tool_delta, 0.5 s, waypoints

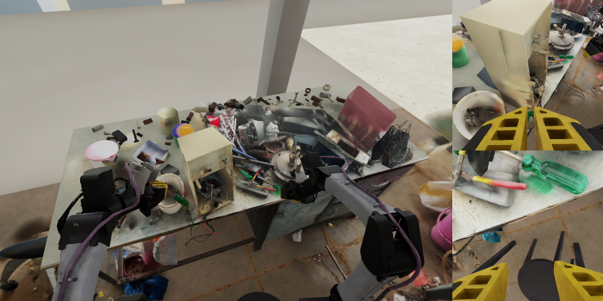R 266 755 432, -33 92 20, 94 34 -4, 41. L -176 543 342, 58 44 68, 79 -11 -61, 5. Camera 856, 2 74 67, 100 -2 0

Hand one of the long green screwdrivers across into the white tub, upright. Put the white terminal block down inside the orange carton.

R530543518490519451494 L498426518512489496495
